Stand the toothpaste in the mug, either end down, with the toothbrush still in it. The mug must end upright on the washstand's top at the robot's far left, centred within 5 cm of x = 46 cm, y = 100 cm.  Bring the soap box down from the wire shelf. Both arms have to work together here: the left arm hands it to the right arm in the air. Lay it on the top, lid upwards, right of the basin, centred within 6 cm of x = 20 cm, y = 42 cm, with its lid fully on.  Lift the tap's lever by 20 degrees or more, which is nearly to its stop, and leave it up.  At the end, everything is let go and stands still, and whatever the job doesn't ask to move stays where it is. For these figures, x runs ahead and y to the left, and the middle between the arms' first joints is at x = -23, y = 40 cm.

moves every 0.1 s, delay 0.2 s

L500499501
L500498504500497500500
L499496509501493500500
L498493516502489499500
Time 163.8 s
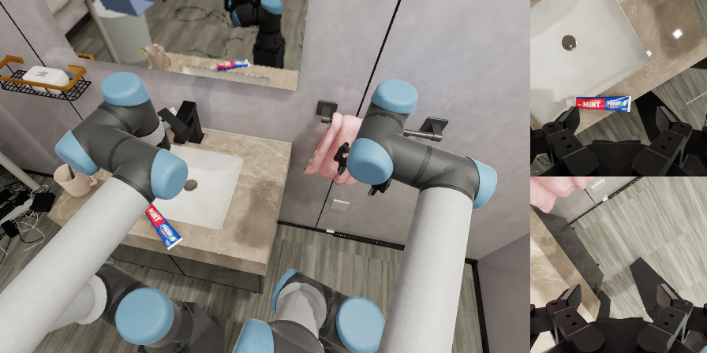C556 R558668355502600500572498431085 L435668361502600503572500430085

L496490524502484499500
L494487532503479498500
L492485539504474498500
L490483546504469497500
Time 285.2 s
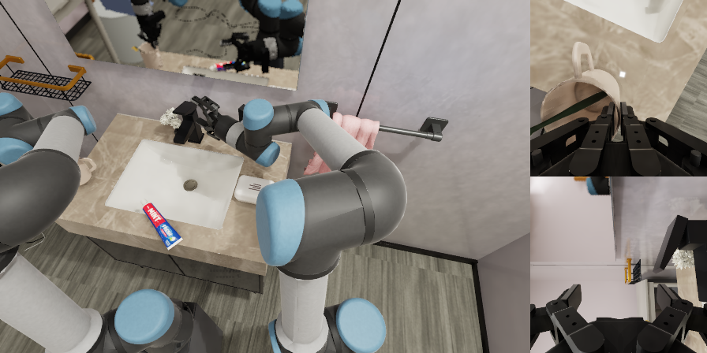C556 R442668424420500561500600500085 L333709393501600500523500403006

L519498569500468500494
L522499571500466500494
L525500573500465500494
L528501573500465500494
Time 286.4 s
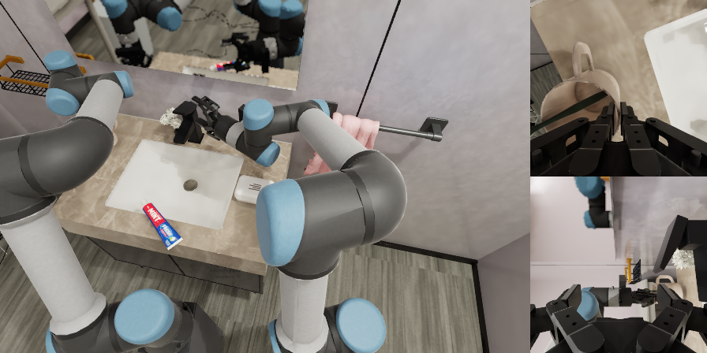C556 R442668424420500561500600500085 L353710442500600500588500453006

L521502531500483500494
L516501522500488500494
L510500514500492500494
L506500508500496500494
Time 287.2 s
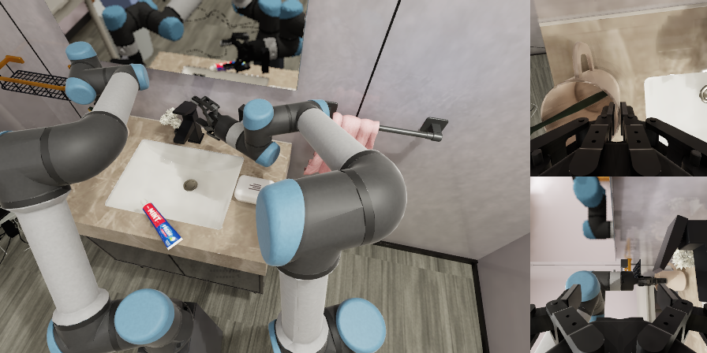C556 R442668424420500561500600500085 L360711451500600500595500469006

hold
L500504501
L500509500
L500513500
L500515500
L500515499
L500514499
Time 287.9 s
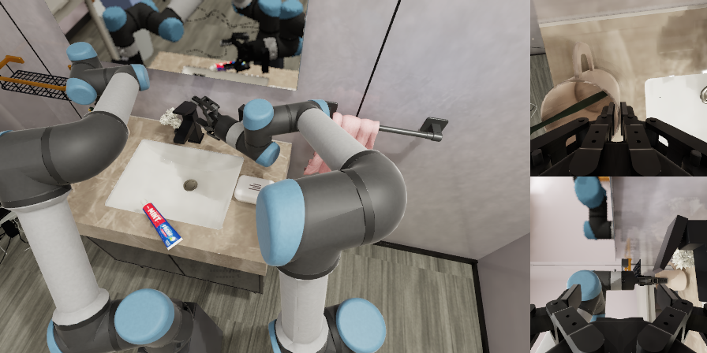C556 R442668424420500561500600500085 L359713451500600500595500469006

L500511499500500500528
L500508499500500500528
L500506499500500500528
L500504499500500500528
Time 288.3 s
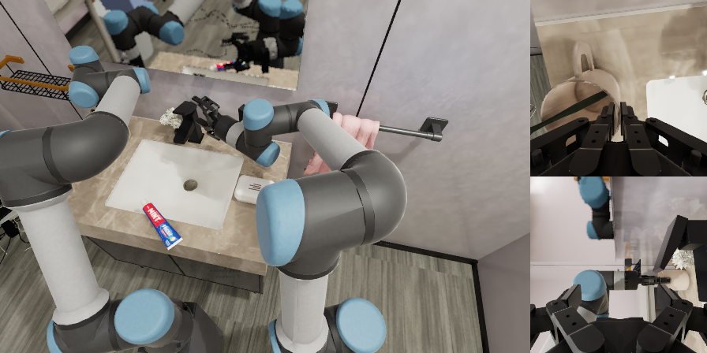C556 R442668424420500561500600500085 L359715451500600500595500469006

L501503498500500500519
L501503498
L500502499
hold
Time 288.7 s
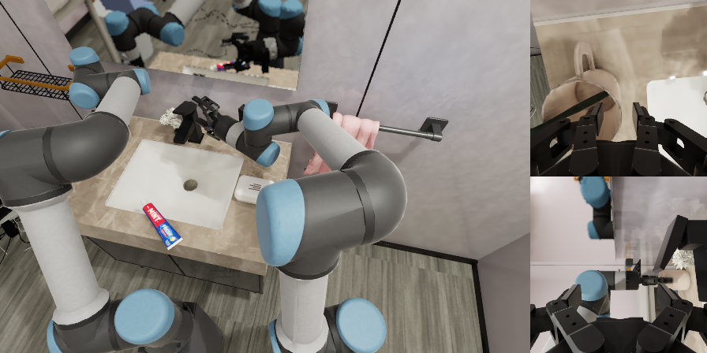C556 R442668424420500561500600500085 L359717451500600500595500469034

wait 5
L500481500
L500462500
L500445500
L500432500
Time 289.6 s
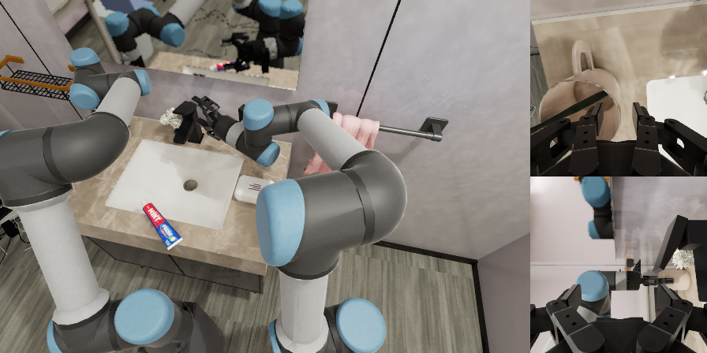C556 R442668424420500561500600500085 L360714451500600500595500469034

L500425500
L500422500
L500439500
L500456500
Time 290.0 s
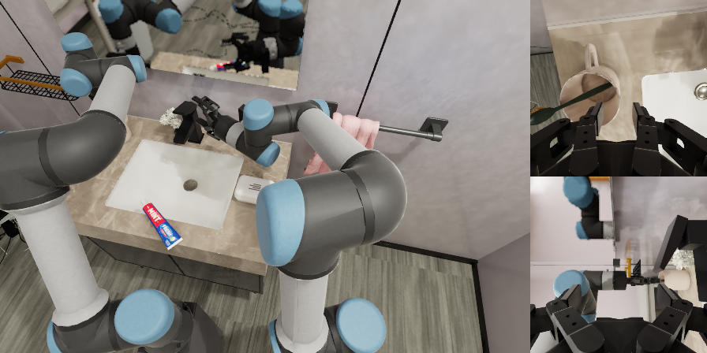C556 R442668424420500561500600500085 L360698451500600499595500469034

L500473500
L500484500
L500490500
L500493500
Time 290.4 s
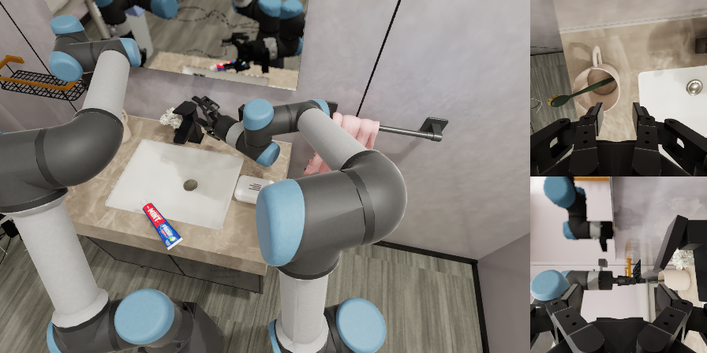C556 R442668424420500561500600500085 L360691451500600499595500469034

L500495500
L500496500
hold
hold
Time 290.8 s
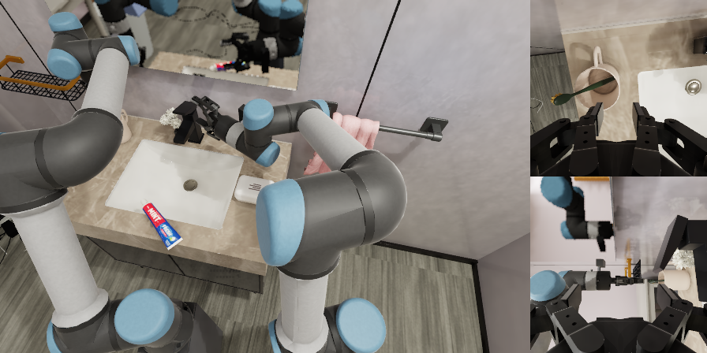C556 R442668424420500561500600500085 L360689451500600500595500469034

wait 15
L500502499
L501503497499502500500
L503505494498505499500
L505507490498510498500
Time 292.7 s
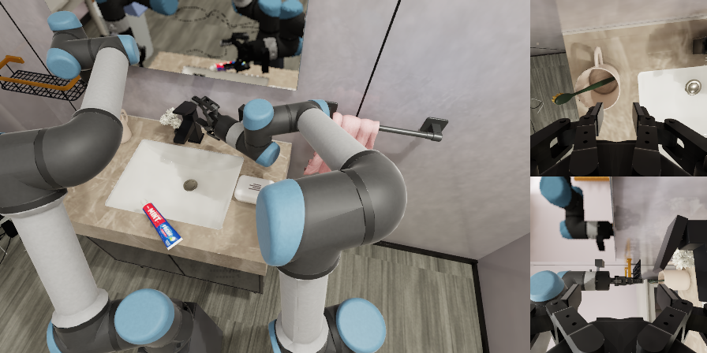C556 R442668424420500561500600500085 L360689451500600500595500468034

L508509486497514497500
L510510481496518496500
L513512477496522495500
L515513472495525494500
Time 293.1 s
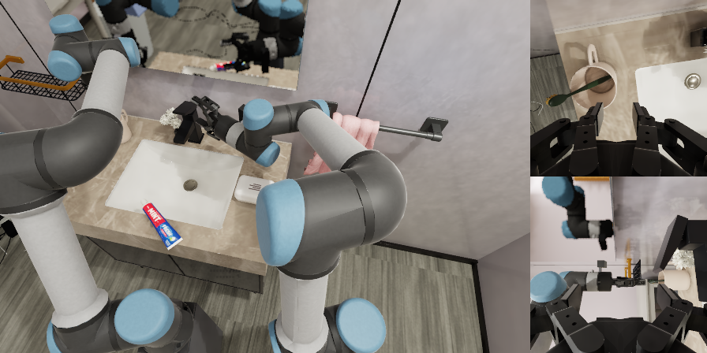C556 R442668424420500561500600500085 L361692448502600497591497459034

L517515468495529492500
L519516464495532491500
L521517461495534489500
L522518457495536488500
